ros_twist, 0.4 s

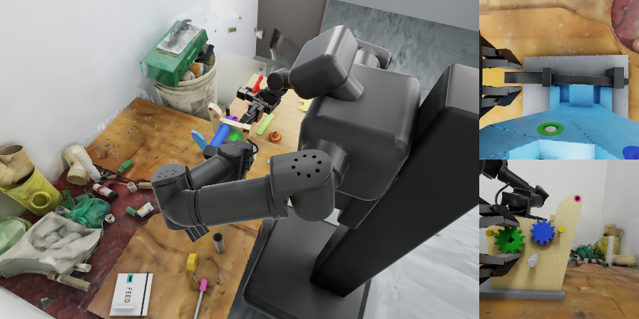R 347 -194 119, 16 99 3, 12 1 -99, 44. L 253 25 53, -5 1 -100, 7 -100 -2, 29. Camera -1 540 1028, 25 -52 -82, -90 -44 0

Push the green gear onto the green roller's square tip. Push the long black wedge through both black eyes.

right_twist: {linear: {x: 0.003, y: 0.000, z: -0.012}, angular: {x: 0.00, y: 0.00, z: 0.00}}
right_gripper: {position: 0.000}
left_twist: {linear: {x: 0.000, y: 0.000, z: 0.000}, angular: {x: 0.00, y: 0.00, z: 0.00}}
left_gripper: {position: 0.029}
